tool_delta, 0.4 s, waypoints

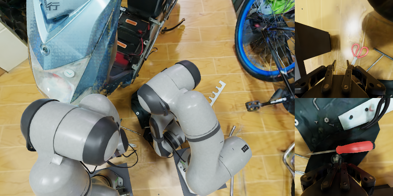R 89 1177 145, 1 100 -6, 100 -1 -1, 6. L -156 1080 30, 5 95 -32, -14 33 93, 40. Camera 1212, 0 95 31, 100 0 0

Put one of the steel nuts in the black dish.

R501500502500500500498 L500500500500500500501
